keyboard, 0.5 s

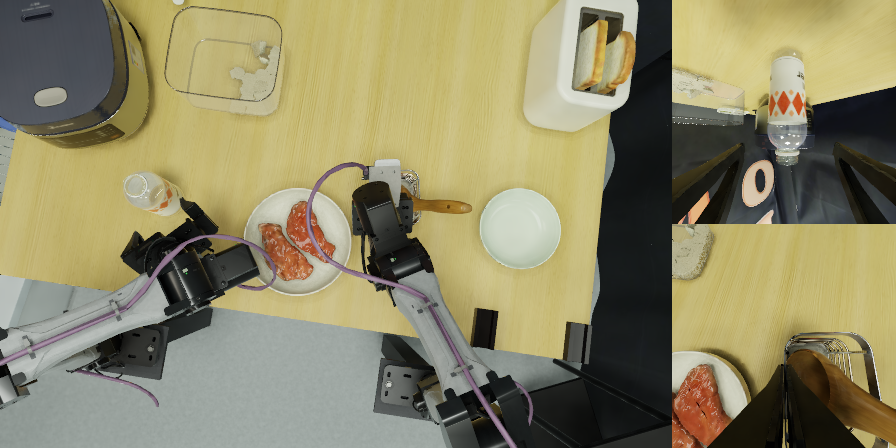R 79 958 148, -2 80 59, 100 -1 4, 2. L -288 880 91, -46 62 64, -80 1 -60, 89. Camera 1052, 0 100 10, 100 0 0

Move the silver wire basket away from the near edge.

R> d26 r38 w48 i1 e12 x2
